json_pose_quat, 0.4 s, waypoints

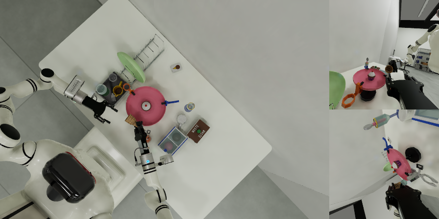R 302 -17 189, 51 85 -11, -46 16 -88, 23. L 254 100 204, 21 -97 -11, -95 -23 23, 56. Camera 368 -105 1354, 6 4 -100, 68 -73 1
{"right": {"position": [0.302, -0.017, 0.189], "rotation": [0.666, -0.649, 0.367, -0.015], "gripper": 0.023}, "left": {"position": [0.254, 0.100, 0.204], "rotation": [0.475, 0.630, -0.397, 0.469], "gripper": 0.056}}

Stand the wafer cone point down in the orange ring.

{"right": {"position": [0.282, 0.003, 0.187], "rotation": [0.704, -0.611, 0.360, 0.040], "gripper": 0.010}, "left": {"rotation": [0.476, 0.630, -0.397, 0.469], "gripper": 0.057}}
